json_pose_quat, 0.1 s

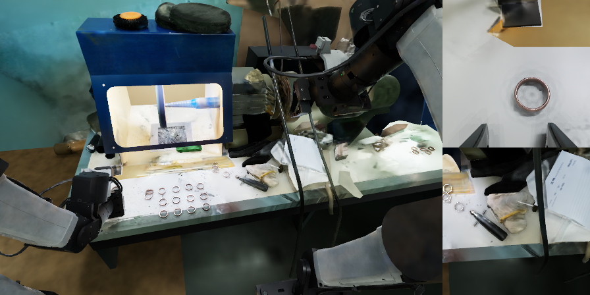R 277 -288 323, 48 2 -88, 1 -100 -1, 98. L 314 219 14, 76 9 -64, 10 -100 -2, 36. Camera -84 -3 569, 72 -17 -68, -16 -98 8
{"right": {"position": [0.277, -0.288, 0.323], "rotation": [0.007, -0.969, -0.005, -0.247], "gripper": 0.098}, "left": {"position": [0.314, 0.219, 0.014], "rotation": [0.029, -0.904, -0.040, -0.424], "gripper": 0.036}}

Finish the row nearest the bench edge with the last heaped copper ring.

{"right": {"rotation": [0.007, -0.969, -0.005, -0.248]}, "left": {"position": [0.340, 0.218, 0.017], "rotation": [0.023, -0.895, -0.037, -0.443], "gripper": 0.037}}
